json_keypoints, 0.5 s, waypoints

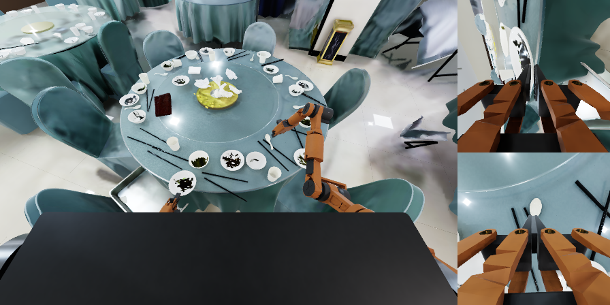R 642 -275 102, 35 13 -93, 33 -94 0, 0. L 289 243 58, 83 -8 -56, -56 5 -83, 4. Base. Camera 58 -1 823, 54 -1 -84, 0 -100 1
{"right": {"points": [599.8, -289.6, 213.3, 638.6, -265.1, 101.9, 645.3, -284.0, 101.9]}, "left": {"points": [189.8, 252.8, 125.3, 282.0, 243.9, 48.0, 295.7, 242.8, 68.3]}, "base": [0.0, 0.0, 0.000]}

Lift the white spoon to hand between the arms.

{"right": {"points": [598.8, -291.7, 200.6, 635.7, -253.2, 89.3, 649.4, -309.5, 89.4]}, "left": {"points": [190.1, 252.8, 125.6, 283.5, 243.8, 50.2, 294.6, 242.9, 66.7]}}
